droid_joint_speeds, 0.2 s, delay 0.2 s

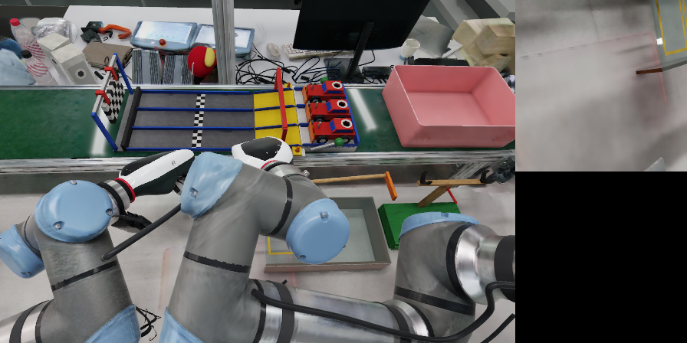R joints 26 -24 97 -273 -59 -72, 505 -46 227, -14 34 -93, 99 3 -14, 38, tips -20 111 196, -18 164 196, -17 126 121, -38 126 106, -58 118 91. L joints -30 -131 -113 60 71 62, 505 33 218, -21 -77 -60, 98 -17 -13, 20, tips 8 118 191, 5 153 193, 8 123 121, 30 123 107, 51 116 93. Camera 183 -26 823, 52 -8 -85, -7 -100 5

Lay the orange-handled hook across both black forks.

[0.00, 0.00, 0.00, 0.00, 0.00, 0.00, 1.00, -0.004, 0.043, -0.021, -0.005, -0.046, -0.018, 0.000, 0.000, 0.000, 0.000, 0.000, 0.000, 0.000, 0.000, 0.000, 0.00, 0.00, 0.00, 0.00, 0.00, 0.00, 1.00, 0.000, 0.000, 0.000, 0.000, 0.000, 0.000, 0.000, 0.000, 0.000, 0.000, 0.000, 0.000, 0.000, 0.000, 0.000]
